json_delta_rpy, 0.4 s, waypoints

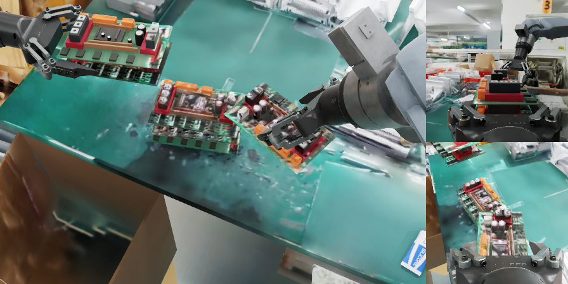R 585 -137 120, 22 53 -82, 93 -38 0, 89. L 566 135 166, 21 -98 -7, -98 -21 3, 89. Camera 165 -216 710, 49 22 -84, 41 -91 0

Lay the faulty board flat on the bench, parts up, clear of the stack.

{"right": {"position": {"x": -13.6, "y": -75.9, "z": -24.0}, "rotation": {"roll": -0.4, "pitch": 0.4, "yaw": -24.2}, "grip": 0.64}, "left": {"position": {"x": 0.1, "y": 1.1, "z": -0.5}, "rotation": {"roll": 0.5, "pitch": 0.0, "yaw": 0.0}, "grip": 0.64}}
